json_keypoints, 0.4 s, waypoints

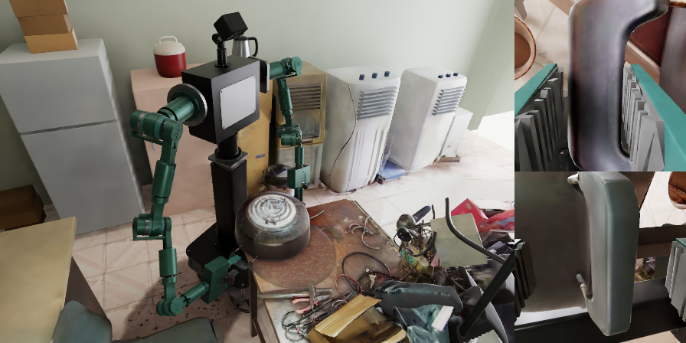R 331 -390 8, 5 96 -26, -1 -26 -97, 63. L 346 93 28, 24 -31 -92, -6 -95 31, 28. Base. Camera 868 -1000 1015, -48 67 -56, 82 58 0
{"right": {"points": [324.3, -506.1, 39.5, 331.2, -379.6, 48.1, 330.1, -401.2, -31.8]}, "left": {"points": [318.0, 130.5, 138.6, 345.0, 70.1, 35.7, 347.7, 115.5, 20.9]}, "base": [0.0, 0.0, 0.000]}

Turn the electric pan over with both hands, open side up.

{"right": {"points": [318.5, -474.3, 30.1, 325.2, -347.8, 38.8, 324.1, -369.4, -41.2]}, "left": {"points": [318.1, 130.6, 138.8, 345.8, 83.4, 31.6, 346.9, 102.3, 25.4]}}
